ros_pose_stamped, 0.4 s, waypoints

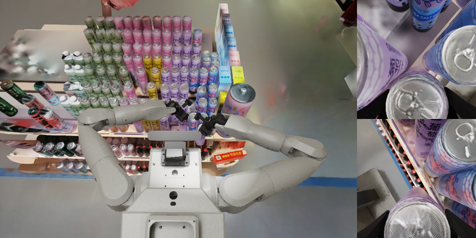R 448 -147 231, 23 40 -89, 86 -50 0, 61. L 554 -27 216, 27 -36 -89, -79 -62 2, 61. Camera -120 -24 1324, 50 2 -86, 2 -100 -2
right_pose: {position: {x: 0.4477, y: -0.1465, z: 0.2312}, orientation: {x: -0.842, y: -0.485, z: -0.205, w: 0.118}}
right_gripper: {position: 0.0611}
left_pose: {position: {x: 0.5543, y: -0.0272, z: 0.2158}, orientation: {x: 0.876, y: -0.424, z: 0.203, w: 0.108}}
left_gripper: {position: 0.0612}

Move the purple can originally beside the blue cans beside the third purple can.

right_gripper: {position: 0.0200}
left_pose: {position: {x: 0.5558, y: -0.0334, z: 0.2325}, orientation: {x: 0.873, y: -0.425, z: 0.211, w: 0.111}}
left_gripper: {position: 0.0214}
